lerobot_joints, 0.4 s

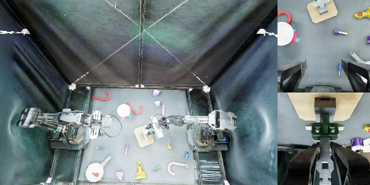R joints -13 -2 39 48 26 107, 12 -50 113, -21 59 -78, -93 -37 -2, 18. L joints -4 -34 19 3 80 -5, -4 212 299, 1 -39 -92, -100 -1 -1, 61. Camera -219 16 1240, 44 -1 -90, 1 -100 1
{"right_j1.pos": -12.7, "right_j2.pos": -2.3, "right_j3.pos": 38.5, "right_j4.pos": 48.2, "right_j5.pos": 26.2, "right_j6.pos": 107.4, "right_grip.pos": 29, "left_j1.pos": -4.2, "left_j2.pos": -33.6, "left_j3.pos": 19.5, "left_j4.pos": 2.8, "left_j5.pos": 79.6, "left_j6.pos": -5.1, "left_grip.pos": 100}

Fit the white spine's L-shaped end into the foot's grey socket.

{"right_j1.pos": -14.0, "right_j2.pos": -2.5, "right_j3.pos": 40.1, "right_j4.pos": 48.0, "right_j5.pos": 26.9, "right_j6.pos": 106.5, "right_grip.pos": 0, "left_j1.pos": -4.2, "left_j2.pos": -33.6, "left_j3.pos": 19.5, "left_j4.pos": 2.8, "left_j5.pos": 79.6, "left_j6.pos": -5.1, "left_grip.pos": 100}
